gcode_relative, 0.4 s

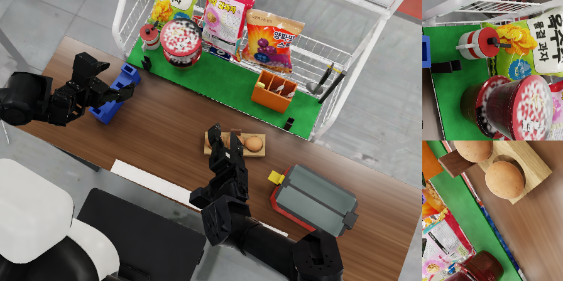R 466 -204 157, 75 33 -57, 5 83 55, 52. L 508 129 166, 76 -16 -64, -21 -98 -1, 92. Camera 175 -279 1249, 22 9 -97, 39 -92 0

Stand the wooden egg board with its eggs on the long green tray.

T1 G91 G1 X-21.6 Y-27.5 Z-19.5 A2.8 B5.2 C-5.6 S51.7
T2 G91 G1 X0.0 Y0.0 Z0.0 A0.0 B0.0 C0.0 S91.8
